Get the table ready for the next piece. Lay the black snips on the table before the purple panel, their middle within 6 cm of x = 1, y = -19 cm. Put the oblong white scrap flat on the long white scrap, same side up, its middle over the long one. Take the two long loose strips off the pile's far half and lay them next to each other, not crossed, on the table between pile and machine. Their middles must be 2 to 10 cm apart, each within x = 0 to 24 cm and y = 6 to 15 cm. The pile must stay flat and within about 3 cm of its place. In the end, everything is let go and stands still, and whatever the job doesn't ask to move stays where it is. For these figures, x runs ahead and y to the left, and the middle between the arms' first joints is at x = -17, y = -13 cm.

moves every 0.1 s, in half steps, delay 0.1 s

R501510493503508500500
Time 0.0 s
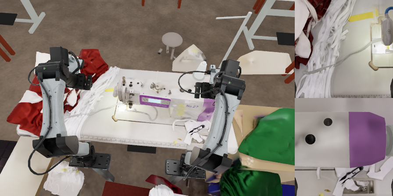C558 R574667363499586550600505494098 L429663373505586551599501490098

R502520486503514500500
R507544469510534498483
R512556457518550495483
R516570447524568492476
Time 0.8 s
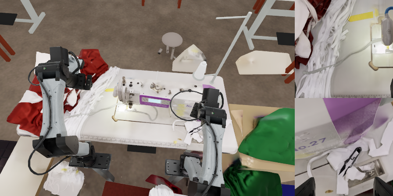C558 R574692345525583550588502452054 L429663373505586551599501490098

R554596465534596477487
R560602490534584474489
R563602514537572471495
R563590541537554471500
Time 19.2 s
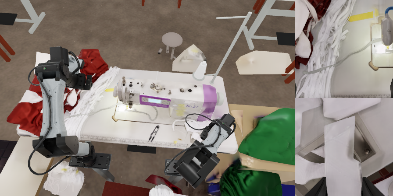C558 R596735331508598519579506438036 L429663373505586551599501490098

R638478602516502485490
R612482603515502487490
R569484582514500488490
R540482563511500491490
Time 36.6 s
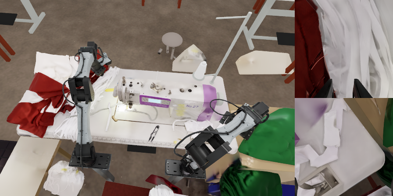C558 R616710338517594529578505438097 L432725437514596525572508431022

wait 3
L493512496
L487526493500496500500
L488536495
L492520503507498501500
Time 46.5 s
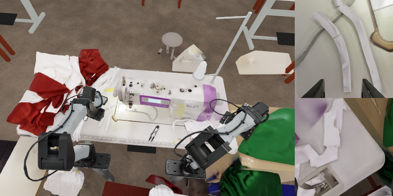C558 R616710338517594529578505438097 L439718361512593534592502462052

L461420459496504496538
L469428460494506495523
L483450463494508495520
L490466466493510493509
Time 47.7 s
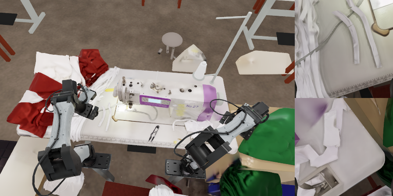C558 R616710338517594529578505438097 L432701356515592535591500460097

L500502497
hold
hold
hold
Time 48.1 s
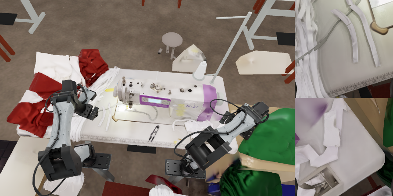C558 R616710338517594529578505438097 L432702356516592535591500460097

hold
hold
hold
hold
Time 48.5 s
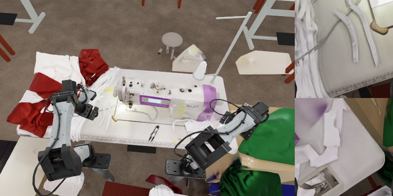C558 R616710338517594529578505438097 L432702356516592535591500460097

hold
hold
hold
hold
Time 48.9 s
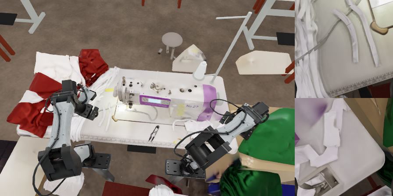C558 R616710338517594529578505438097 L432702356516592535591500460097

hold
hold
hold
hold
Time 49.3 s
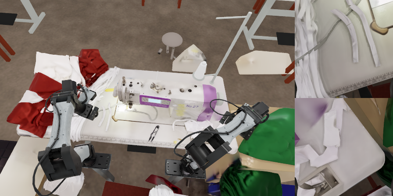C558 R616710338517594529578505438097 L432702356516592535591500460097

done
